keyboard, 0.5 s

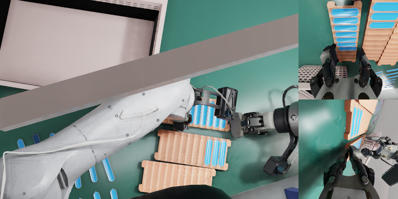R 200 1165 119, -81 58 -5, -58 -81 -4, 0. L 88 1148 152, 22 98 -3, -14 0 -99, 63. Camera 1186, 0 99 16, 100 0 0

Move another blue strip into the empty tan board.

L> a2 f2 w4 q1 l1 x1
